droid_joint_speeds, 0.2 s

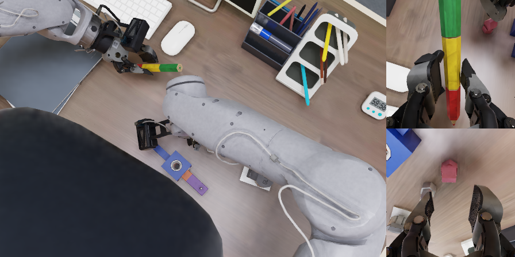R joints 9 -91 -33 -85 -26 -37 49, 323 50 86, 0 2 -100, 74 68 1, 48. L joints 12 -25 20 -87 48 -37 21, 391 206 139, 17 -82 -55, -98 -20 0, 20. Camera 194 -44 967, 15 9 -98, 54 -84 0

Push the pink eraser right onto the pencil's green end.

[-0.06, -0.03, -0.04, 0.05, -0.01, 0.06, 0.02, 0.60, 0.00, 0.00, 0.00, 0.00, 0.00, 0.00, 0.00, 1.00]
